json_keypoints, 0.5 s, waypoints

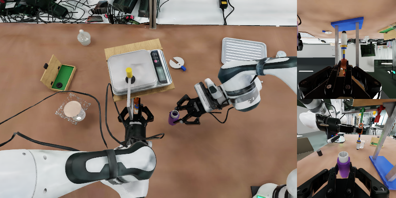R 310 -94 172, -31 87 -39, 94 33 -1, 40. L 338 65 268, 98 5 -17, -5 100 0, 22. Camera 3 0 1023, 42 2 -91, 3 -100 -1
{"right": {"points": [347.3, -198.0, 219.7, 281.7, -104.0, 172.8, 338.8, -84.1, 171.9]}, "left": {"points": [219.7, 59.2, 288.4, 336.8, 85.8, 268.0, 338.8, 44.2, 267.9]}}

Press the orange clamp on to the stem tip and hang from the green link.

{"right": {"points": [347.2, -197.9, 219.7, 300.6, -97.3, 172.7, 319.5, -90.6, 172.4]}, "left": {"points": [219.1, 65.2, 288.7, 337.0, 79.8, 269.1, 337.8, 59.4, 269.3]}}
